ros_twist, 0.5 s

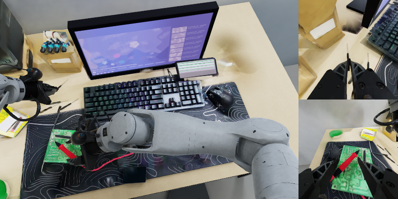R 309 192 86, 8 80 -59, 99 -10 -1, 57. L 565 242 42, 37 -44 -82, -77 -63 -1, 5. Camera 101 -23 806, 42 -8 -90, -19 -98 0

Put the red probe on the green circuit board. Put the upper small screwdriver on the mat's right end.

right_twist: {linear: {x: 0.000, y: -0.264, z: 0.049}, angular: {x: 0.01, y: -0.02, z: -0.28}}
right_gripper: {position: 0.070}
left_twist: {linear: {x: -0.032, y: -0.072, z: 0.066}, angular: {x: 0.01, y: 0.01, z: -0.11}}
left_gripper: {position: 0.000}
